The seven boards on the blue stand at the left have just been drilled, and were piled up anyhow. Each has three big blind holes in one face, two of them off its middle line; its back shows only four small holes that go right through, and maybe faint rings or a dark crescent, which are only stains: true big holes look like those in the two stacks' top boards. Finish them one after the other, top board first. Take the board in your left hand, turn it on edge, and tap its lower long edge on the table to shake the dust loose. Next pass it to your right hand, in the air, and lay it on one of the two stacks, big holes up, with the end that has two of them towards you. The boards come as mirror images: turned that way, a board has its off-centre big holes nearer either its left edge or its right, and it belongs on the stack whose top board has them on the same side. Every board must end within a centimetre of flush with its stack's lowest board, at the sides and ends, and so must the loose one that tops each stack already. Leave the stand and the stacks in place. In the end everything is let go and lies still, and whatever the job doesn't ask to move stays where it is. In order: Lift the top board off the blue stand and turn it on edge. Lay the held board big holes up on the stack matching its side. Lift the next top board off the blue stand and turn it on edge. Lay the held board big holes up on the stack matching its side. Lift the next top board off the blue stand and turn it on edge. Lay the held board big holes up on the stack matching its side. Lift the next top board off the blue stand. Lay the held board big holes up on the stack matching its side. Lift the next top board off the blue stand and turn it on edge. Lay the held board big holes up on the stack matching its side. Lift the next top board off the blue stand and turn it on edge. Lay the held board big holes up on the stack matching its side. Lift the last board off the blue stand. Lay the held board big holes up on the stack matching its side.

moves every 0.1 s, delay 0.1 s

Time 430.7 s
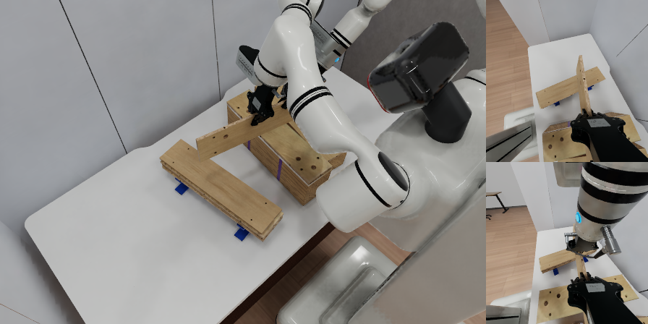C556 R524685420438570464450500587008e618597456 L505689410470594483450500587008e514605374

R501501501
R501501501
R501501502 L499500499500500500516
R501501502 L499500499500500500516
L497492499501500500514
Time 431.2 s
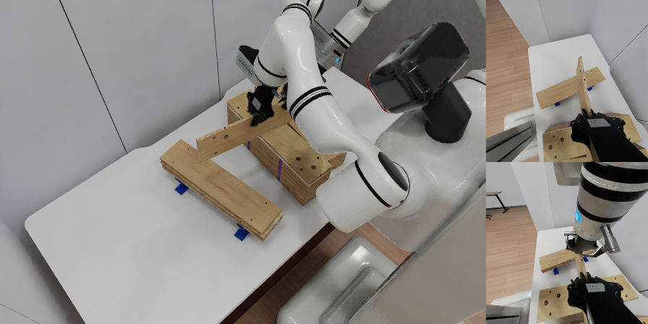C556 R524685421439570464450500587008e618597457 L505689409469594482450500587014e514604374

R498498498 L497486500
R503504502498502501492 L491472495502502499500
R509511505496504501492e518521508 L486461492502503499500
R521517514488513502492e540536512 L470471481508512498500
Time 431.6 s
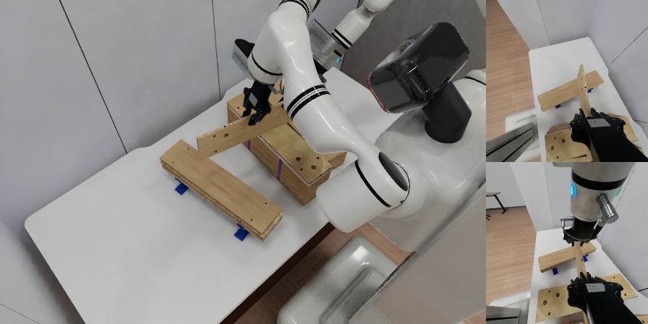C556 R525686422437569465452501587008e622600457 L501681407469594483452499587023e509600369

R527519520482520504492 L460488472514520496500
R532520525477526503492 L456504465517524495500
R532518525475527503492 L459511468517524495500
R533518523475527504492 L473521478517524495500
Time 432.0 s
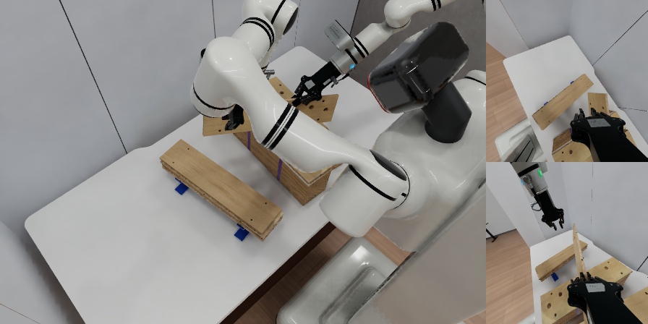C556 R533691430424556468476521595008e641616459 L488677398473596510480484597023e490594342

R533518521475527504492 L481527486517523495500
R532517520474527504492 L495536495517523495500
R530516520474527505492 L501540502517522495500
R530516520475527505492 L510543506517523493500
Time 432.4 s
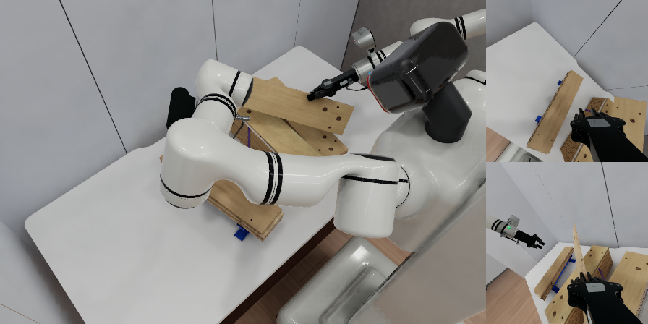C556 R545697440411542483508551586008e664635447 L482688395488591540515462591023e482600312

R529515520475526505492 L509543508517522493500
R525521517475526506492 L511544509515520493500
R514515508485516504492 L508529507510510494500
R512518505485516504492 L510529509509509493500
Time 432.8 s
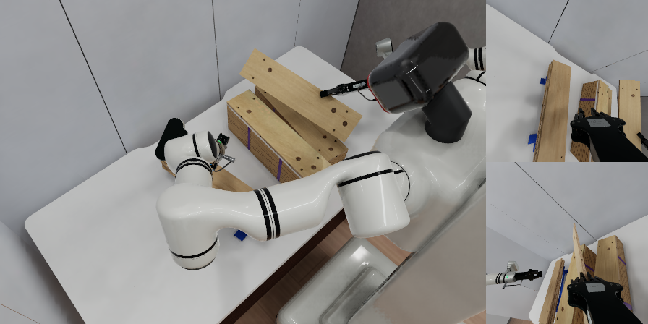C556 R556704449406534503530575559008e675647430 L485705398510581558541444572023e483618301

R506509505490511504492 L507519510508509496500
R505529501487514503492 L513530511506504494500
R500542499484518505492 L516536518506507497500
R499542496485516504492 L517533515504504497500
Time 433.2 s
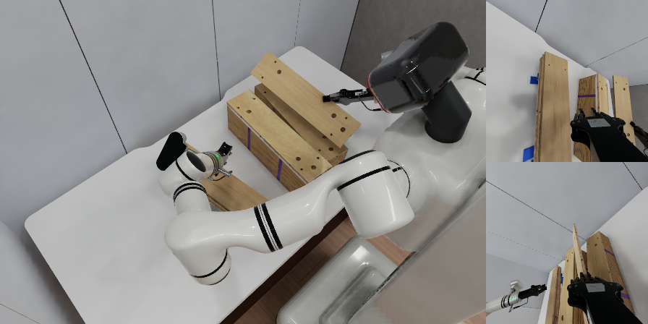C556 R559714451407532517536585539008e675655419 L488716401521574563548436560023e485634301

R495527495490510504492 L513520513502500497500
R494508496495504504492 L506508508
R497501498498502502492 L502502504
R498497499 L499498503
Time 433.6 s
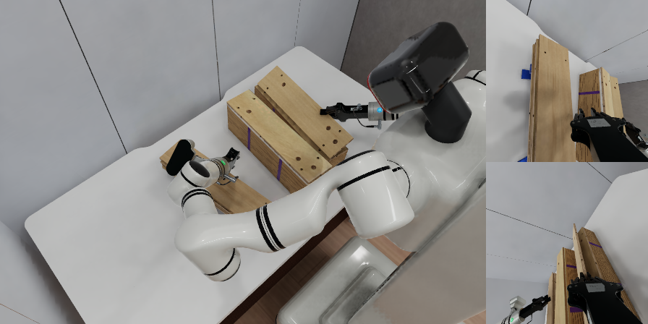C556 R559724450408532524538590524008e671664410 L493724405524573564547433558023e487643305

R498497499e500499504 L500499503
R498497499e500498505 L500499503
R498497499 L500499503
R498497499 L500499502
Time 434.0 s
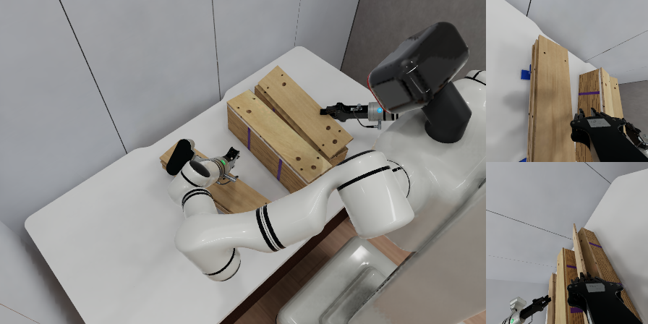C556 R559724450409532525537590523008e671664410 L493723405524572565547433558023e487643305

R498498500
hold
hold
hold
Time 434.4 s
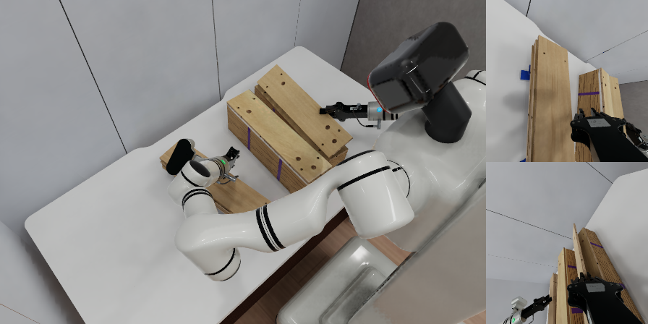C556 R558723450408531525537590523008e671664410 L493723405524572565547433558023e487643305

hold
hold
R500505500500500500507
R500510501
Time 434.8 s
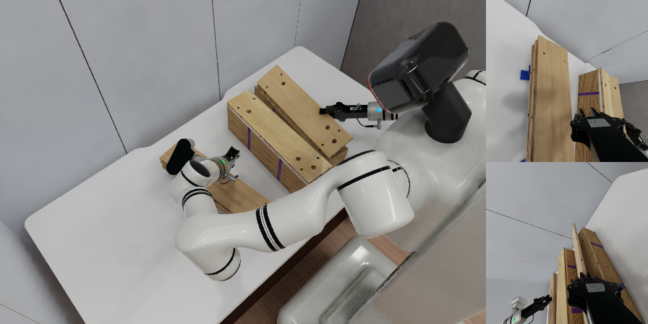C556 R558724450408531525537590524008e671664410 L493723405524572565547433557023e487643305

R500508500501500499514
R500503499502500498508
R504505502504500495512
R508509504505500492506
